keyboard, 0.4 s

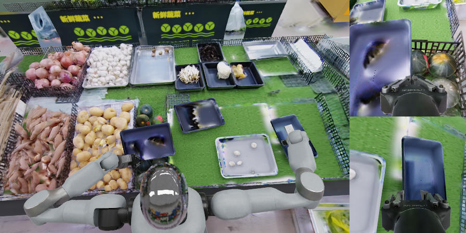R 743 1269 595, 33 87 36, 90 -40 15, 43. L -212 1302 478, 54 78 31, 19 24 -95, 3. Camera 1363, -1 85 53, 100 1 0

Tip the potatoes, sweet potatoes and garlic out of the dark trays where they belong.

L> x3
